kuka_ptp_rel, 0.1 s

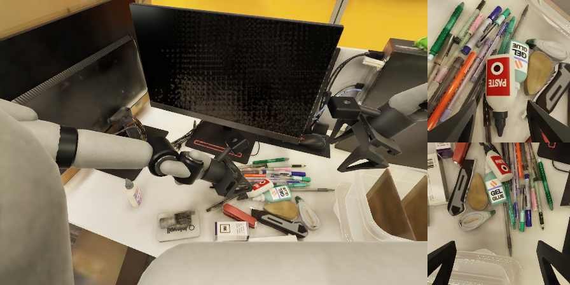R joints -68 95 -72 -131 29 20 -55, 363 -212 192, 5 43 -90, 99 -12 0, 78. L joints -61 48 -93 -108 64 6 -14, 378 -23 58, 10 -79 -60, -89 -34 29, 51. Torso joints 560. Base. Camera 61 60 538, 69 0 -72, 0 -100 0

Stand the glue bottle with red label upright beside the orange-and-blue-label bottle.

R: GRIP(78.5)
L: PTP_REL {A1 0.00, A2 0.00, A3 0.16, A4 0.00, A5 0.00, A6 0.00, A7 0.00}
L: GRIP(50.9)
